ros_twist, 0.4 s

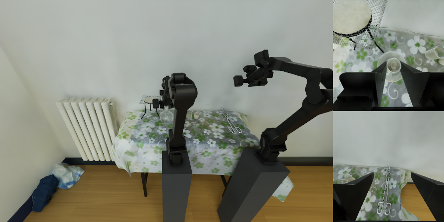R 351 -231 276, 74 0 -67, 1 -100 1, 86. L 334 272 123, 53 8 -84, 15 -99 -1, 24. Camera -411 289 520, 87 -2 -49, -3 -100 0

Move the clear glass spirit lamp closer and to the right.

right_twist: {linear: {x: 0.000, y: 0.000, z: 0.000}, angular: {x: 0.00, y: 0.00, z: 0.00}}
right_gripper: {position: 0.086}
left_twist: {linear: {x: -0.191, y: -0.246, z: 0.005}, angular: {x: -0.01, y: 0.01, z: -0.99}}
left_gripper: {position: 0.000}
